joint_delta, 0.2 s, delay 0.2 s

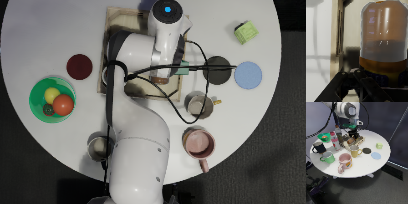R joints 1 67 -10 -56 11 116 -6, 746 -65 56, -12 1 -99, 3 100 0, 58. Camera 539 -33 1078, 5 -1 -100, 2 -100 1

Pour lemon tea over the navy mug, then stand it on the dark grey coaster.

R505460495457496489497460
